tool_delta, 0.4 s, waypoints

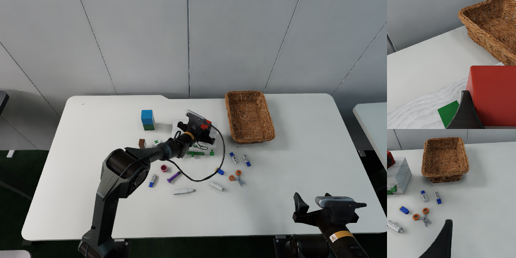R 349 678 209, -3 51 86, 100 5 0, 83. L 49 836 560, 46 50 73, 85 0 -53, 49. Camera 963, 1 84 55, 100 -1 0

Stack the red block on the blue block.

R573477595495467518453 L522413480520501488489
